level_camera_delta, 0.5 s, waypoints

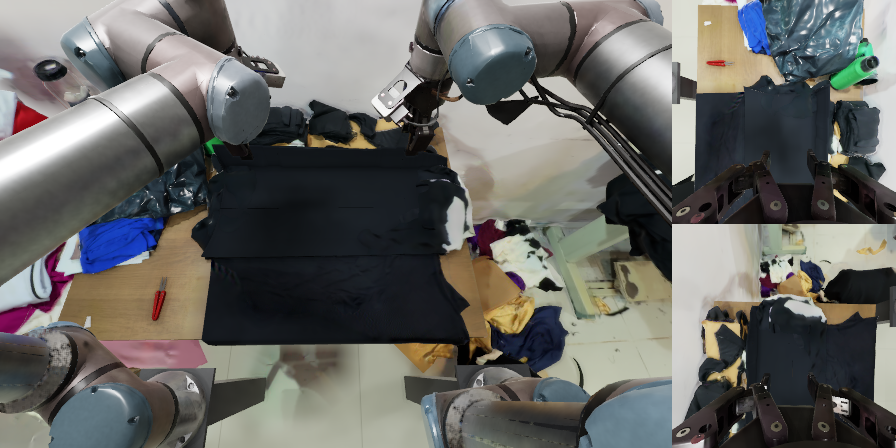R 152 489 424, 1 100 0, 2 0 -100, 56. L -176 490 415, 1 100 1, -1 -1 100, 55. Camera 762, 0 90 43, 100 0 0

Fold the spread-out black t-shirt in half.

done
